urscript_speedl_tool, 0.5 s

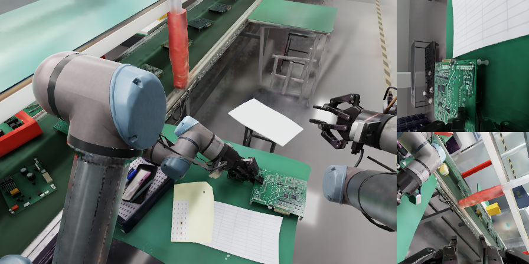R 313 447 528, -49 37 79, 14 -86 49, 32. L 198 728 516, 79 54 -28, -51 84 18, 17. Camera 756, 0 70 72, 100 0 0

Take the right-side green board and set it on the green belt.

speedl(in_tool([0.000, 0.000, 0.000, 0.00, 0.00, 0.00]), a=5) # right
rq_move(163) # right
speedl(in_tool([0.000, -0.111, -0.006, 0.18, 0.00, 0.00]), a=5) # left
rq_move(255) # left
